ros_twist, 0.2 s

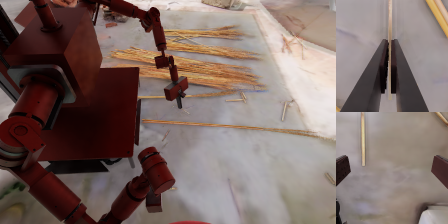R 322 -414 218, 3 -2 -100, 1 -100 2, 94. L 463 150 50, 17 -25 -95, -68 -73 7, 3. Camera 352 -623 951, 3 63 -78, 100 -5 0

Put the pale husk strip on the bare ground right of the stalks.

right_twist: {linear: {x: 0.000, y: 0.000, z: 0.000}, angular: {x: 0.00, y: 0.00, z: 0.00}}
right_gripper: {position: 0.094}
left_twist: {linear: {x: -0.003, y: -0.241, z: 0.072}, angular: {x: -0.51, y: 0.33, z: 0.89}}
left_gripper: {position: 0.000}
